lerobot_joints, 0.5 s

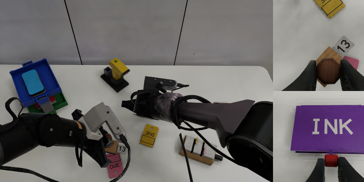R joints 47 124 -84 -41 43 85, 393 -30 54, 49 -8 -87, -19 -98 -1, 13. L joints -32 81 -40 -25 27 45, 247 96 135, 27 -43 -86, -85 -53 -1, 24. Camera -2 20 688, 59 -1 -80, -2 -100 0
{"right_j1.pos": 47.4, "right_j2.pos": 123.9, "right_j3.pos": -83.8, "right_j4.pos": -40.8, "right_j5.pos": 42.7, "right_j6.pos": 85.5, "right_grip.pos": 13, "left_j1.pos": -32.4, "left_j2.pos": 81.0, "left_j3.pos": -40.5, "left_j4.pos": -25.0, "left_j5.pos": 27.2, "left_j6.pos": 44.8, "left_grip.pos": 24}

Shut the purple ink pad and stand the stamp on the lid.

{"right_j1.pos": 47.7, "right_j2.pos": 125.3, "right_j3.pos": -82.6, "right_j4.pos": -43.4, "right_j5.pos": 41.4, "right_j6.pos": 88.4, "right_grip.pos": 0, "left_j1.pos": -32.4, "left_j2.pos": 81.0, "left_j3.pos": -40.5, "left_j4.pos": -25.0, "left_j5.pos": 27.2, "left_j6.pos": 44.8, "left_grip.pos": 0}
